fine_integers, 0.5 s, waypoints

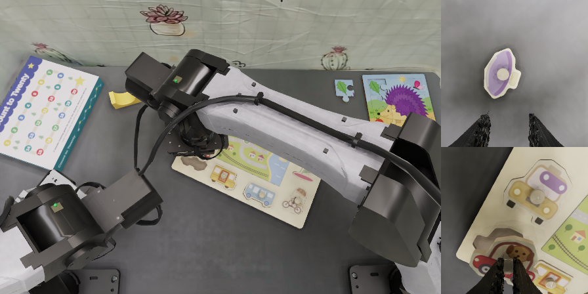R 257 66 55, 2 2 -100, 8 -100 -2, 10. L 132 247 61, 23 30 -93, 82 -57 2, 31. Camera 82 33 627, 29 -2 -96, -1 -100 1
25703,6650,5544,-31159,-1321,-353,962,13225,24688,6133,-25987,-13705,-5135,3124

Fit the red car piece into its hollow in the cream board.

24857,7401,3584,-31360,492,170,0,13450,26089,5963,-25278,-13661,-5805,3216
